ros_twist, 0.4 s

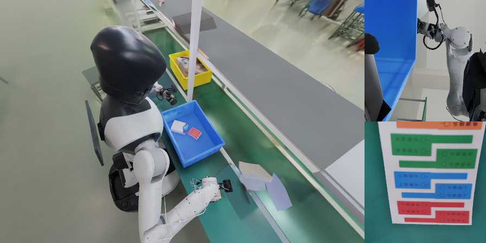R 255 -469 77, 23 -9 -97, -39 -92 0, 120. L 328 228 231, 41 -91 -9, 4 -8 100, 51. Camera 50 -426 1054, 25 46 -85, 88 -47 0

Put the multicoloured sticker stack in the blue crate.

right_twist: {linear: {x: -0.001, y: -0.004, z: -0.004}, angular: {x: 0.01, y: 0.01, z: -0.02}}
right_gripper: {position: 0.120}
left_twist: {linear: {x: -0.031, y: 0.077, z: -0.065}, angular: {x: -0.11, y: -0.06, z: 0.29}}
left_gripper: {position: 0.049}
